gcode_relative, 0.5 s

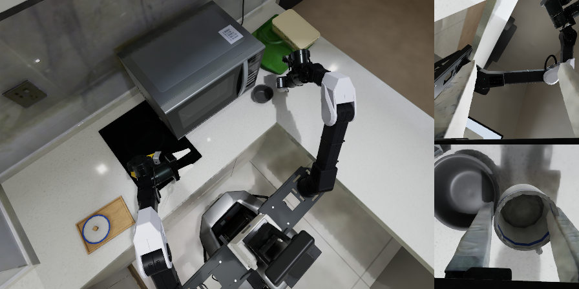R 411 -565 105, 42 -22 -88, -54 -84 -4, 52. L 405 4 156, -10 -96 -25, 42 -27 87, 75. Camera 164 69 926, 26 -23 -94, -66 -75 0

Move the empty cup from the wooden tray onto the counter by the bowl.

T1 G91 G1 X3.5 Y-27.2 Z-21.1 A0.9 B3.6 C-3.0 S11.9
T2 G91 G1 X0.0 Y0.0 Z0.0 A0.0 B0.0 C0.0 S76.0
